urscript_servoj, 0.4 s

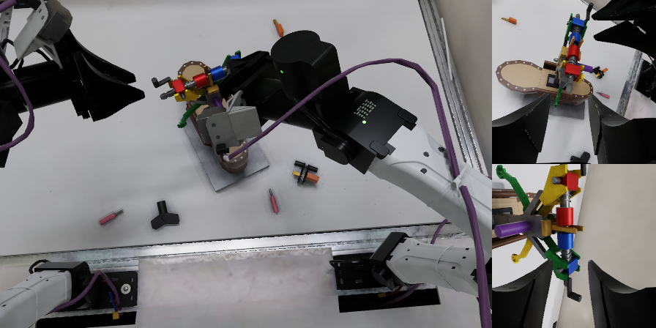R joints 43 74 69 -22 -11 -79, 304 -25 286, 50 74 -45, 49 19 85, 41. L joints -4 70 66 -22 60 3, 295 136 305, 38 -90 -21, -84 -43 33, 45. Camera -30 -28 804, 33 -1 -94, -7 -100 -1
servoj([0.7445, 1.2922, 1.2007, -0.3884, -0.2004, -1.3726]) # right
rq_move(135) # right
servoj([-0.0699, 1.2271, 1.1486, -0.3783, 1.0524, 0.0583]) # left
rq_move(122) # left

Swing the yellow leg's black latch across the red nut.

servoj([0.7445, 1.2922, 1.2007, -0.3884, -0.2014, -1.3726]) # right
rq_move(133) # right
servoj([-0.0855, 1.2298, 1.2005, -0.3859, 1.0920, 0.3416]) # left
rq_move(125) # left
